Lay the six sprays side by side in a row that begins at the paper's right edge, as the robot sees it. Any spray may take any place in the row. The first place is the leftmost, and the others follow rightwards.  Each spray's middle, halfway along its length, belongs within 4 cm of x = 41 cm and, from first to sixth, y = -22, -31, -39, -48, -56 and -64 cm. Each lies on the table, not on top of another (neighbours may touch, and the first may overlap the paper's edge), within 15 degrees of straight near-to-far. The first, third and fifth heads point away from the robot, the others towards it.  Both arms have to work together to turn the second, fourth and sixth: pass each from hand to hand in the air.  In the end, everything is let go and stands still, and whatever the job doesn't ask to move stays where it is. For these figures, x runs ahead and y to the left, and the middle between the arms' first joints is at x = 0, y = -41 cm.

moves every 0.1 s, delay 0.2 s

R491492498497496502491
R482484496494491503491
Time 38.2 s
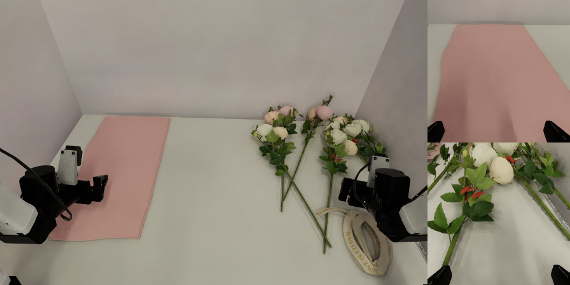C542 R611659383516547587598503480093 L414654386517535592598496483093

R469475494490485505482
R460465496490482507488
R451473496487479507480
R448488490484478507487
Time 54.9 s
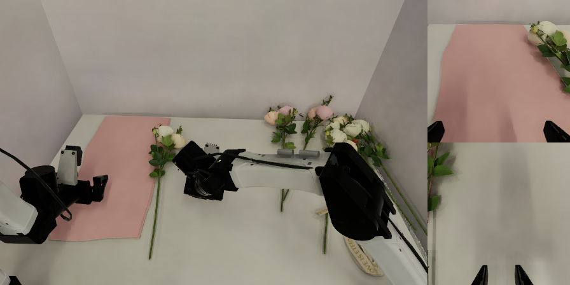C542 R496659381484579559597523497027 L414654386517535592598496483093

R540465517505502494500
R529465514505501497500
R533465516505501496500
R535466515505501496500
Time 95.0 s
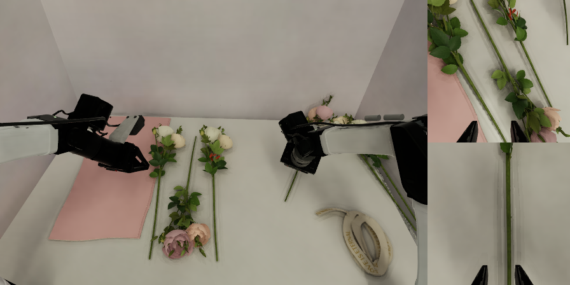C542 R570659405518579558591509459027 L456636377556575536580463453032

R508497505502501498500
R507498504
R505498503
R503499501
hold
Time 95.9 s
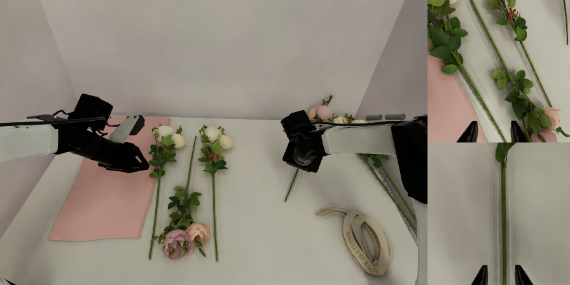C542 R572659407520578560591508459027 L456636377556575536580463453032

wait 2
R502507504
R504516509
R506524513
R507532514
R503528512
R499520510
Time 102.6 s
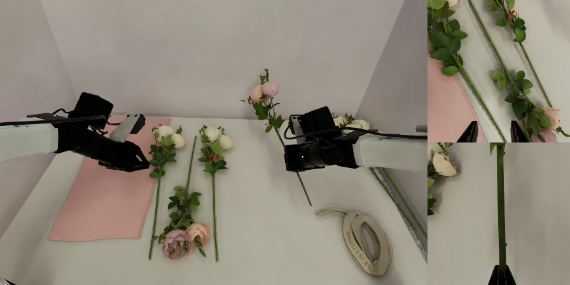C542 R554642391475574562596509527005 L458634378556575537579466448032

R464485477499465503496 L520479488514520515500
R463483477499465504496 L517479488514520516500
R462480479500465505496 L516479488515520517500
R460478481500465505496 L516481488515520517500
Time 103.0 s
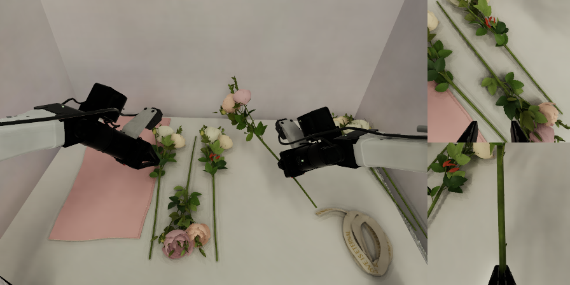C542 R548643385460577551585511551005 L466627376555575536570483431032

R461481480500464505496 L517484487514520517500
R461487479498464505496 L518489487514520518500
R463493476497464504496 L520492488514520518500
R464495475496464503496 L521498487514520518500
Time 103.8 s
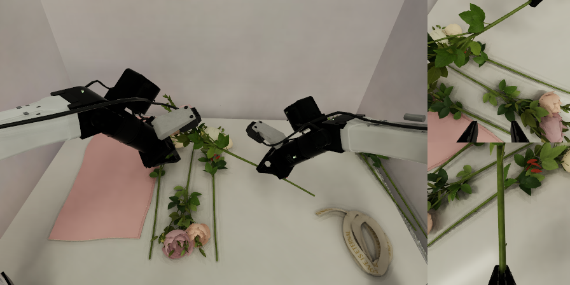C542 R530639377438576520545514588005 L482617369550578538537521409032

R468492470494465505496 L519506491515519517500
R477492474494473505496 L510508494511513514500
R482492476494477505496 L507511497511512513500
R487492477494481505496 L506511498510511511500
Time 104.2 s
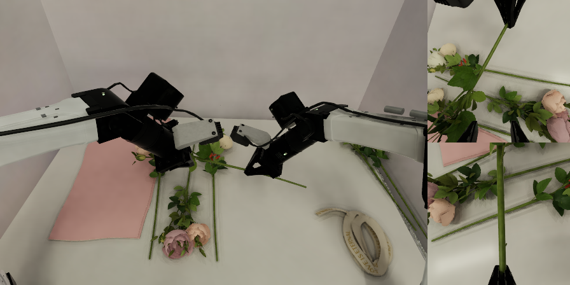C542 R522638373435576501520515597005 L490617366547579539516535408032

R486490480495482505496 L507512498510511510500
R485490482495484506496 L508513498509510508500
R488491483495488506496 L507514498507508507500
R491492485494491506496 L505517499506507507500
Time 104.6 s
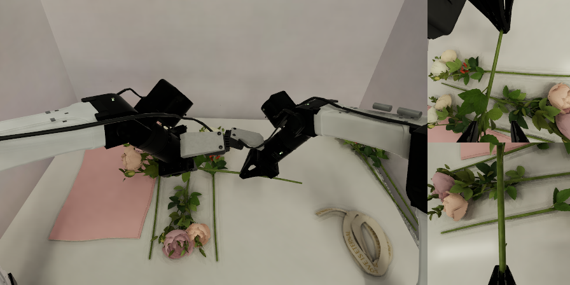C542 R520638370436576492508516598005 L492618365545579541505544410032

R493491487494493506496 L505518498506507507500
R493491489495494506496 L505519498506507507500
R493491490495494506496 L504518497505507507500
R493491491495495506496 L503514498504505506500
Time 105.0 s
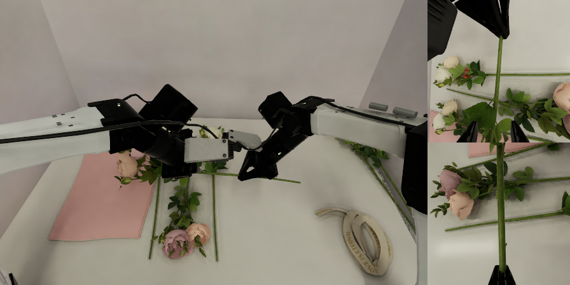C542 R519638369436576490505517598005 L493621365545579542498548412032

R493491492496495506496 L502512499503503505500
R495493493496496505496 L500511498502502504500
R497495495497498503496 L500510498501502503500
R498497497 L500510498501501503500
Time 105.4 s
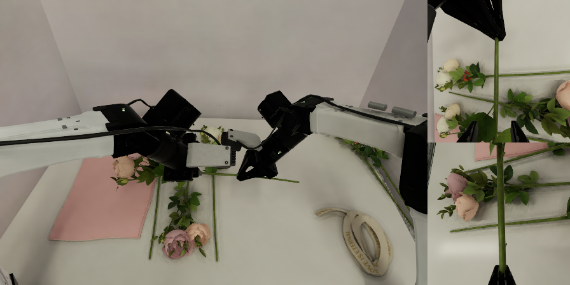C542 R518637367434574485500520598005 L494622365545579543494550414032

L499510497501501503500
L499509497501501503500
L500507498
L500502500
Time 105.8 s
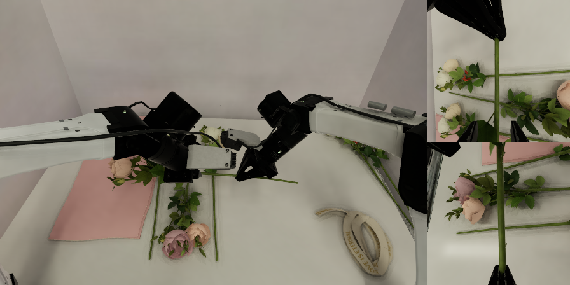C542 R517636366433572483499522598005 L494624364544579543492551414032

hold
hold
hold
hold
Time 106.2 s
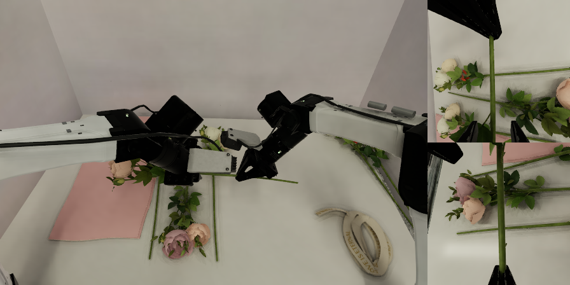C542 R517636366433572483499522598005 L494624364543579543491551415032

L502506505499499500500
L505513510499498500500
L506519514
L506522517500497499500
L504516516500497498500
L501512514501498498500
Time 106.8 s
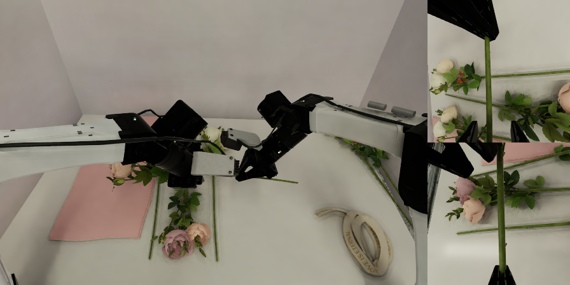C542 R517636366433572483499522598005 L496630366542580542490550414032

L499507513501498498500
L497505512
L497504510
L497503509
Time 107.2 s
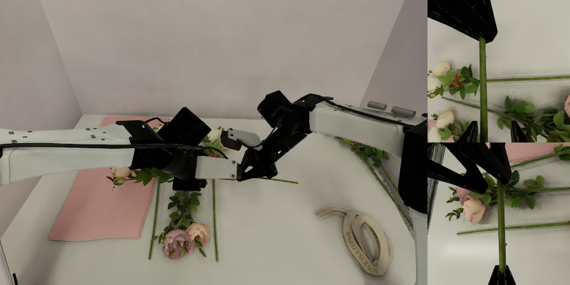C542 R517636366433572483499522598005 L497633368542580543491551414032

L496503507
L496502506
L496502506
L496501505
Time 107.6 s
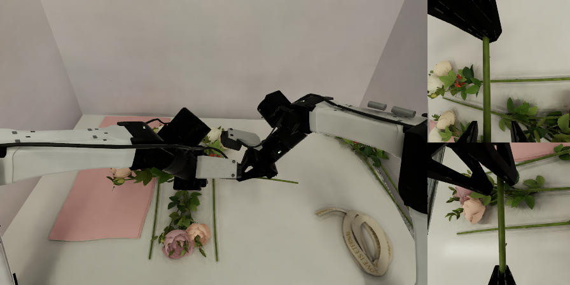C542 R517636366433572483499522598005 L498634369542579544492552415032

L496501505499498500467
L496501505499499500467
L498501503499499500482
L498501500
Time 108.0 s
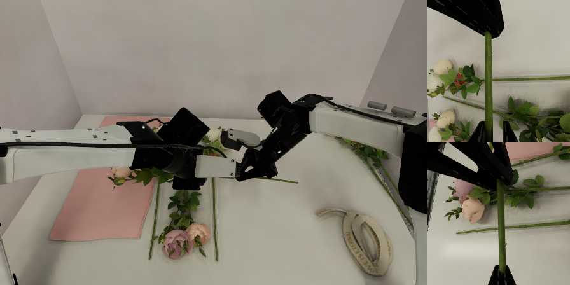C542 R517636366433573483499522598005 L497634370542579545493552415005

L498501500
L498501500
R500500500500499501520 L498501500
R500500500500499501520 L498501500
R500500500500499501517
L502497498
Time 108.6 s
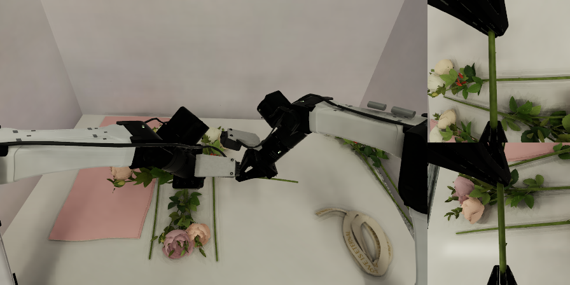C542 R517636366433573484499521598022 L496635371541580544493551414004

L504494497
L504494498
L504494499
R505493498501499501500 L503494500
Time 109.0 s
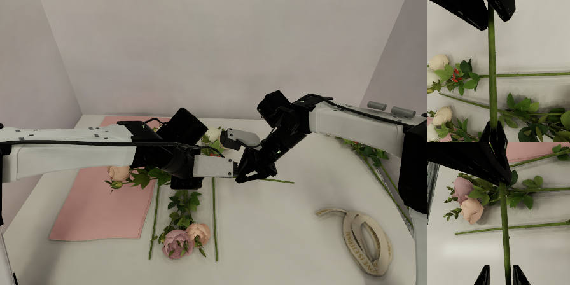C542 R517636367433573484499521598023 L495636371540581544493550414005

R509486499502500502500 L503494501
R516477499504500503506 L503494501
R521468499506500504506 L503494501
R525457496507500504506 L505495502498496497496
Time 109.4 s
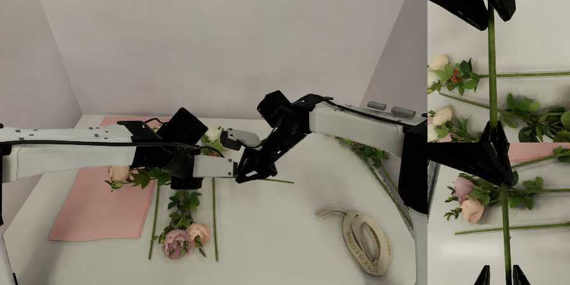C542 R517636367433572484498520598025 L495636371540581544493550414005

R525450492506500504500 L507496503494491497496
R527454489504502502500 L510499505489485496496
R530460490503505499500 L511506505485481497496
R538474496502510496500 L509516502481480498496
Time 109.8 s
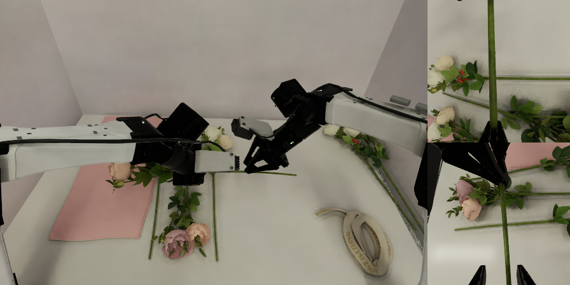C542 R524625368430571489498513599030 L498631373542579545501549413005

R545486501503514494500 L505520498480480499496
R543497502502515492500 L502519495482483500496
R547508504501517490500 L501516495483484500496
R546511509501518489500 L502515497484484500496
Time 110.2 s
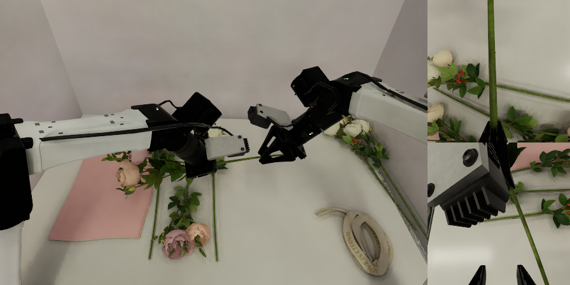C542 R534619368430572497507510599030 L502631376538582542520537409005

R548513511502519489500 L503515498484485500496
R550511514503521488500 L503516498484484500496
R551509514504521488500 L502517498483484500496
R549508513504521489500 L501516498484484500496
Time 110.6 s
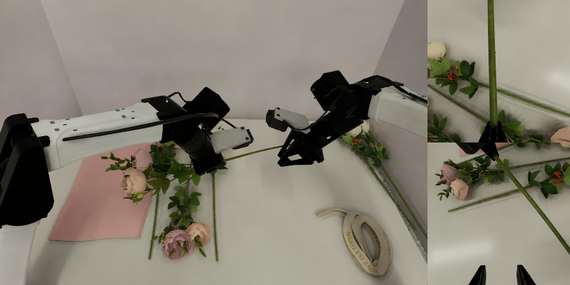C542 R546623371437577506522510597030 L505631377536585537533526409005

R551509513504521489500 L501516499484483499496
R552510513504521489500 L501516498484483498496
R550509513504521489500 L501516499485484497496
R551509514504521488500 L501516500485484496496
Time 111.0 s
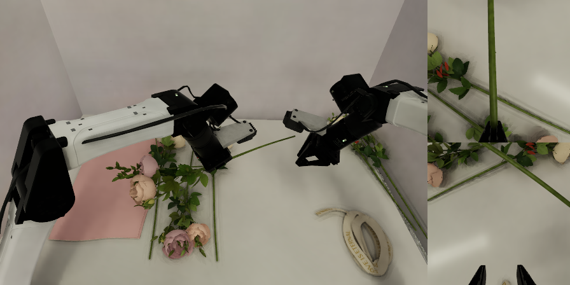C542 R559627374445582517538506592030 L508632377536588533547514413004

R552509513504521488500 L501515501486483495496
R551509513504521488500 L501514503486483495496
R552510512504521488500 L502514504487483494496
R553509512505522488500 L503513505487483494496
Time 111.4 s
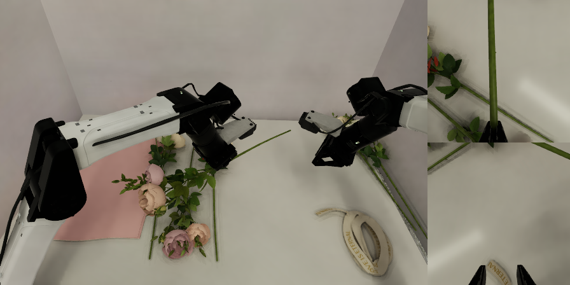C542 R573630378456586527553501585030 L510633377537588529559501419004

R552508512505521488500 L503514505487483494496
R553507512505522488500 L505513506487483493496
R554507513505522488500 L505513506487483493496
R552507512505522488500 L504513505487483493496
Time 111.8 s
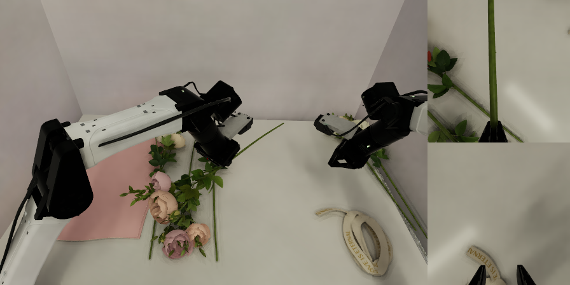C542 R586634382469589534566494575030 L513633378541587527570489429004

R554508512504522488500 L506512507488483493496
R554509512504522488500 L507511507489482492496
R553510512504522488500 L508511509490483492496
R554514511503522488500 L508511510491482492496
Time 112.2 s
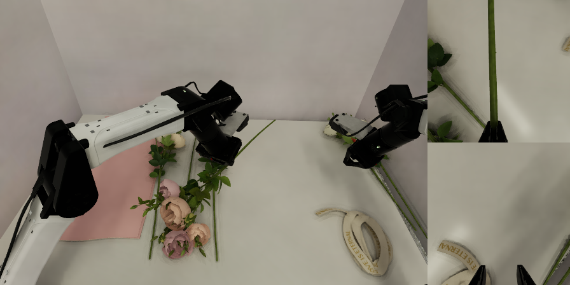C542 R599636386483589542577486562030 L515634379543587525578477442004

R555517511502523488500 L510511511492481492496
R554519511501523488500 L510511512494481493496
R555523510501524488500 L512510513495480493496
R554525509501524487500 L513509514497479493496
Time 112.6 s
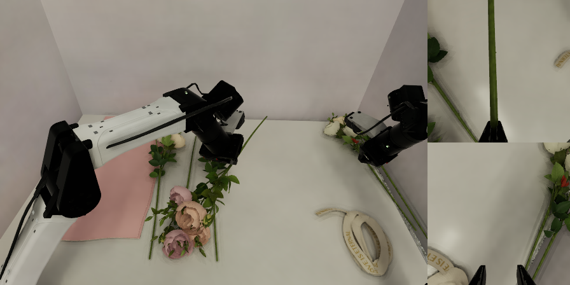C542 R612638390497589546584477549030 L517635380546585526585468457004

R550524508501523488500 L512508515498479494496
R548529508502523487500 L512509514499479494496
R547533507502524487500 L514509513499479495496
R544533505503523487500 L515509511500480495496
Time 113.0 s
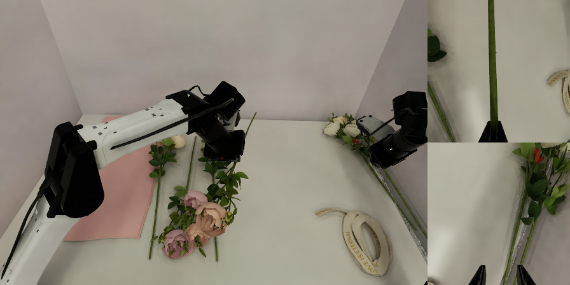C542 R624645393512588546589470534030 L520635383546583531588460475004

R544535505503524487500 L516513511500479495496
R544534505504525487500 L515517512499477494496
R536523504504520489500 L514530513500480495496
R527513500503515491500 L513542514500483496496
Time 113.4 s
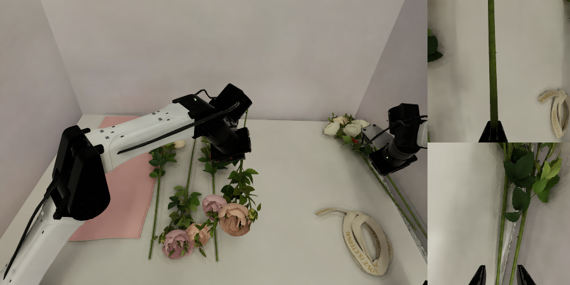C542 R633656395526587543591463520030 L524636385545581538589455492004

R519503497503511493500 L509539511501488498496
R515498497503509494500 L505549509500492501496
R513499495502508495500 L503555507500495502496
R513500494501508495500 L504558506501497502496
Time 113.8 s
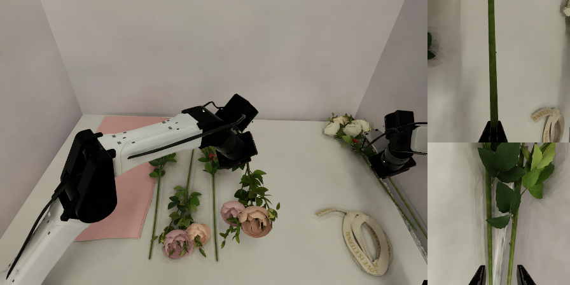C542 R637659397532585542590460513030 L527643388544579543587450503004

R511501494500507495500 L502549504501498503496
R509500495500505496500 L501545504501498502496
R506499497500503498500 L501538504
R503500498 L500536504
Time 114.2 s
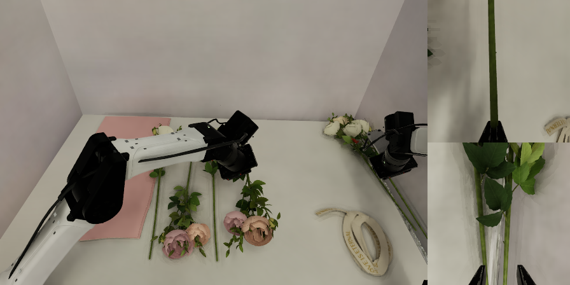C542 R639659396537583541590456508030 L528654389543580543587451505005

L500537503501499502496
L498537502501499503496
L496532501501499504496
L495530500500498504496
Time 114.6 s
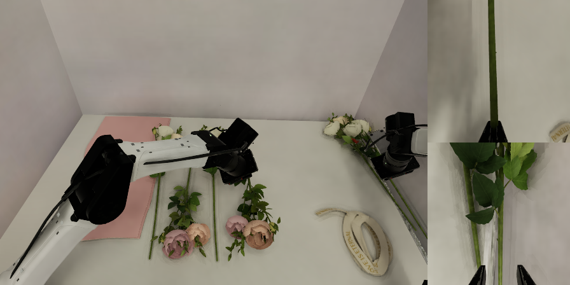C542 R640659395539583540589455506030 L530659390544578544586449504005

L495528501501498503496
L495529500500498503496
L495532500500499504496
L494532500500499504496
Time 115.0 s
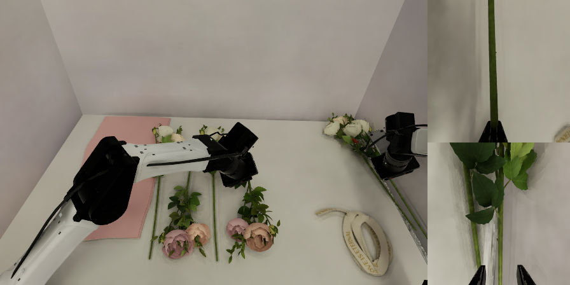C542 R640659395539583540589455506030 L530662390545578544586449504005

L494530499500499504496
L494526499500498504496
L494523499500498504496
L494521500500498504496
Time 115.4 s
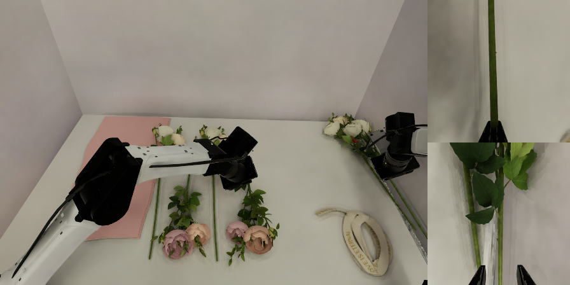C542 R640659395539583540589455506030 L530664390544578544586449504005

L494521499500499504496
L494520499500499504496
L494519499500499504496
L495515499500499503496
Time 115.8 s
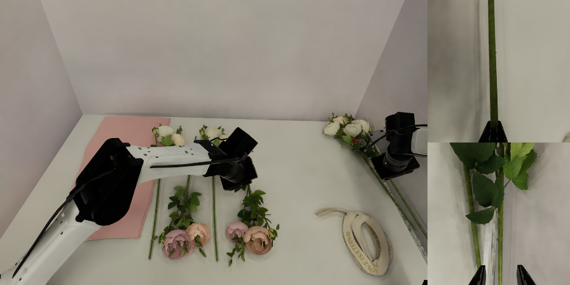C542 R640659395539583540589455506030 L530666390544578545586449504005

L498507499
hold
hold
L500498500
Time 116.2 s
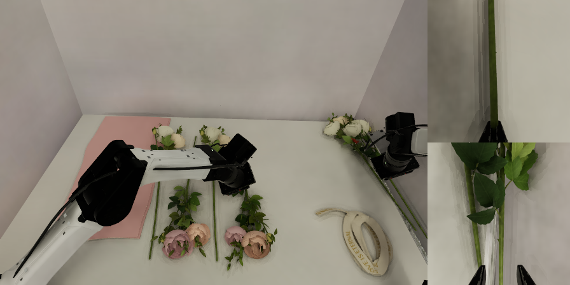C542 R640659395538583540589456506030 L528670390541580545587452505004

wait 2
L500498500
L500498500
L500498500
L500498500
hold
R504507502501500499494 L500498500500500500516
R509515504501501499494 L500498500500500500516
R513524506501501500494 L501490501501500499516
R516532508 L502482501501501498500
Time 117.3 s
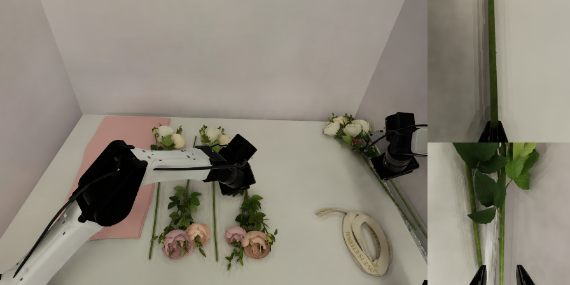C542 R640659396538583541589456507026 L528670390541579546588452505019

R515533507 L503470502502501496506
R511528507 L504460502503501495500
R507518507 L502446502504501494505
R506513507 L501434501504501493500
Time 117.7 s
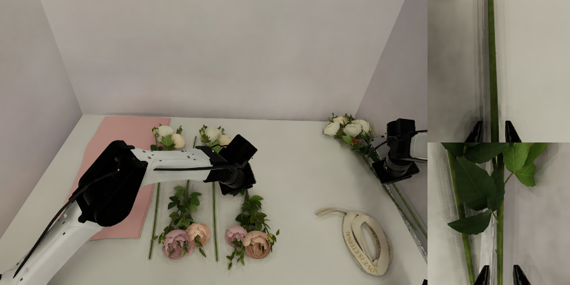C542 R644668396538584539590456506024 L529670390541579546587452505025

R505511506 L496426500504503495500
R505512504 L492424499504505496500
R504512502 L489434498503506498500
R503511502 L479442497503510500500
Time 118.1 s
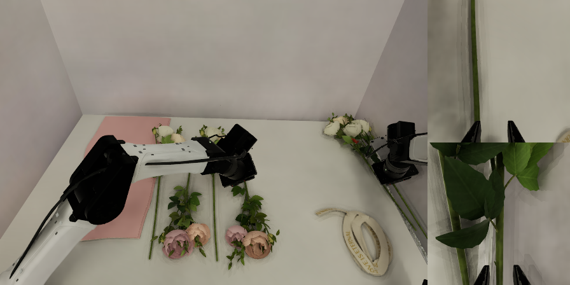C542 R645669398538583540589456506024 L529656390544575549586449502027

R503509502 L470448495502513501500
R502509501 L469456494502513502500
R502510501 L461465494502513501500
R502509501 L459472492503513501500
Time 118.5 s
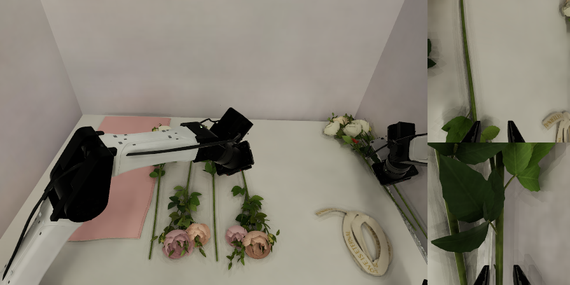C542 R646669398538583541589456506024 L523644388546575547587451492027

R502509500 L455481486502514501500
R501506500 L472479492503512498500
R501502500 L475475495504512496505
L474474495505513495505
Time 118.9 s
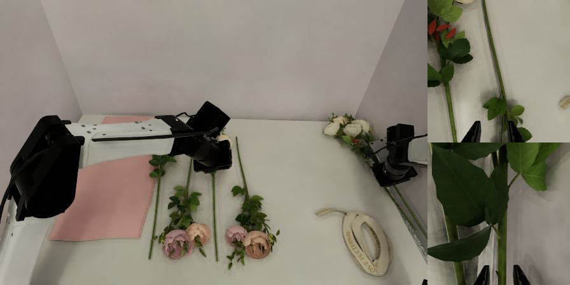C542 R646671398538583541590456506024 L508644384544579543590458484027

L464478490505514497500
L471477494504511496500
R499500499499500500476 L473474495505512495500
R500500499499500500476 L473476494506513495500
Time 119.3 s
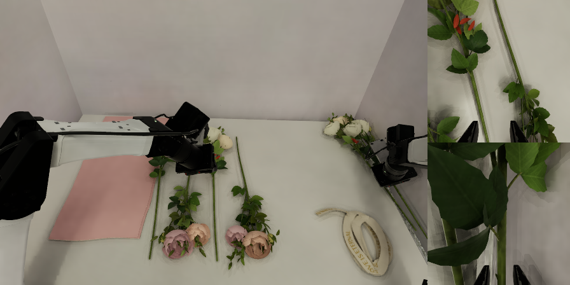C542 R646671398538583541589456505024 L497643381546579540589461475031

R500500499499500500488 L464483488505515497500
L472482492504512497500
R499488499503500500500 L473480493504512496500
R499477499506500500500 L473481491504514496500
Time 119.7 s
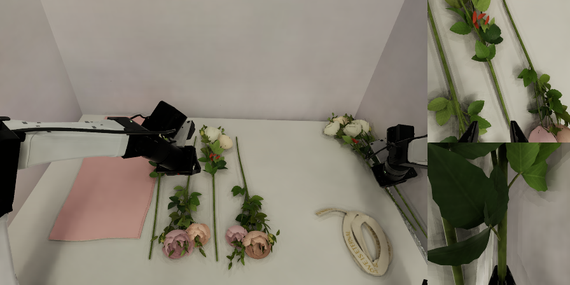C542 R646671398538583541589456505005 L486641379548579538587464466031

R499475499507500500496 L475486488502512497500
R498460500508501500496 L484486493502509496500
R498448504510501500496 L496485496501507496500
R499442506511501500496 L502489495499505496500
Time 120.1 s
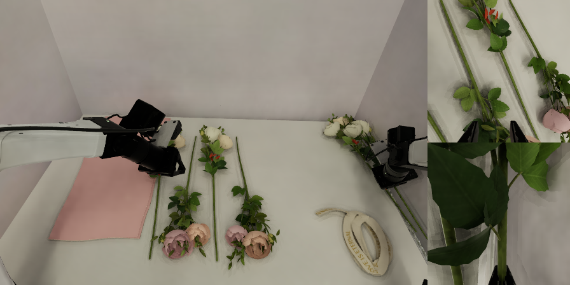C542 R646671397538583541590456505005 L478639378550578538584466458031

R499445506510501500496 L502491495499504496500
R498452505509501501496 L503491495498503495500
R499459505507501501496 L502491496498503495500
R499461506507501501496 L502491496498503496500
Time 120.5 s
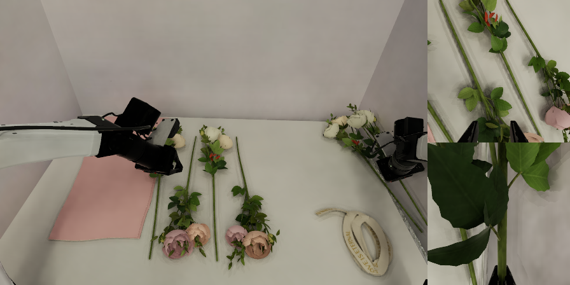C542 R645660397538580546589456504005 L478639378552577537583466455031

R500460508508501500496 L501492497499502497500
R501458510509502500496 L499494499
R501457511510502500496 L499496501
R501457511510502500496 L499499501
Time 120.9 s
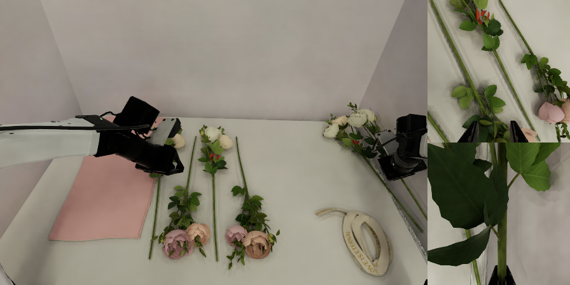C542 R645658396537581545590457505005 L479637376555576534580463453031

R500458511510502500496
R501460510509502500496
R501463511509502500496
R501465510509502500496
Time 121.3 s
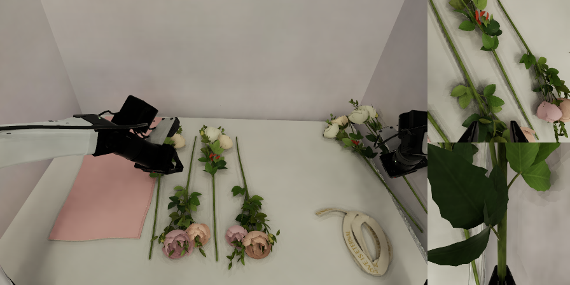C542 R645655396537581545590457504005 L479637376556576534580462454031

R500467510509502500496
R500468510509502500496
R501467510510502499496
R501467511510502499496
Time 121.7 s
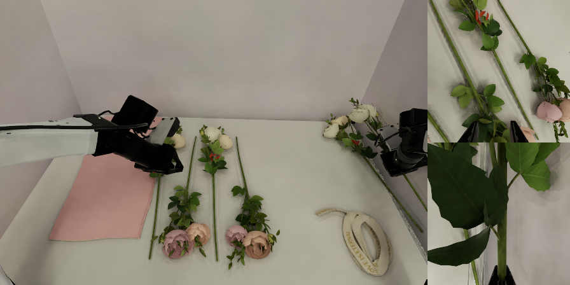C542 R645655396537581545590457505005 L479637376556576534580462454031

R501469511509501499496
R500478509507501500496
R500492504
R499505499
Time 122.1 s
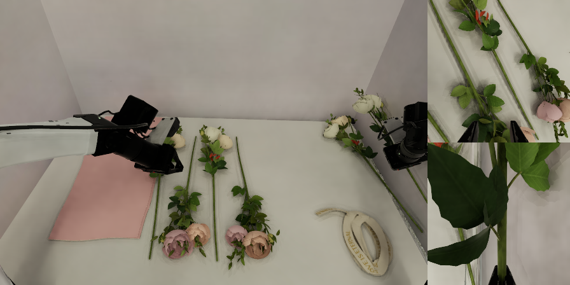C542 R645645399539576552590456499005 L479637376556576534580462454031

R499508498
R499508498
R499508498
R499508498
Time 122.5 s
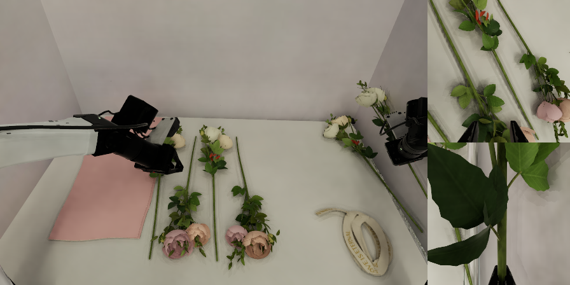C542 R645644399538576553590456498005 L478637376555576534580463454031

R499508498
R500507498
R500507498
R500507498
R499507498
R485507495497500500496
R470507493497501499496
R472505493497502499496
R466501492498503498496
R469495490499506497496
